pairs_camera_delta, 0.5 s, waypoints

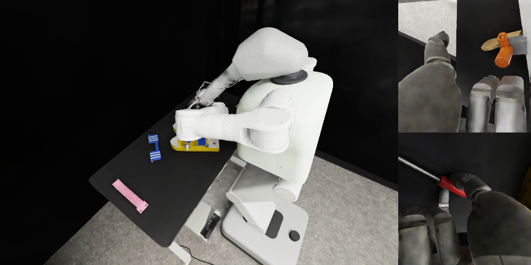R -41 -147 1387, 4 69 73, 57 58 -58, 14, tips -42 -84 194, -41 -105 194, -24 -79 96, -4 -83 91, 16 -88 80. L 178 -15 1145, 27 81 52, -21 -48 85, 93, tips -57 44 199, -59 154 198, -25 76 100, -5 79 94, 14 83 85. Camera 935, 0 -67 -74

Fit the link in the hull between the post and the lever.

R: position x=+1 y=+1 z=+0 grip=-9 thumb thumb_x=+1 thumb_y=-2 thumb_z=-1 index index_x=+1 index_y=+2 index_z=-1 ring ring_x=+0 ring_y=+0 ring_z=+0 little little_x=+0 little_y=+0 little_z=+0 | L: position x=+0 y=+0 z=+0 grip=+2 thumb thumb_x=+0 thumb_y=+0 thumb_z=+0 index index_x=+0 index_y=+0 index_z=+0 ring ring_x=+0 ring_y=+0 ring_z=+0
